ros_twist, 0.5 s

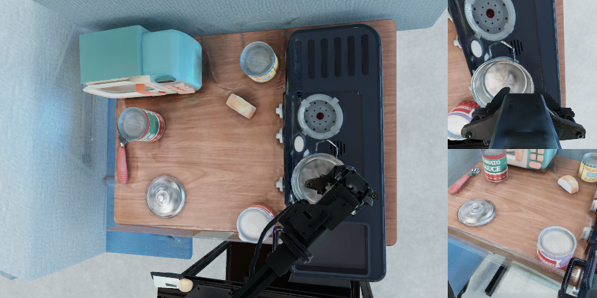R 308 -246 112, 2 -1 -100, -11 -99 1, 32. Camera 357 -237 749, 1 28 -96, 5 -96 -28

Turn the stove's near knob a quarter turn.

twist: {linear: {x: -0.088, y: 0.095, z: 0.007}, angular: {x: -0.05, y: -0.14, z: -1.51}}
gripper: {position: 0.034}
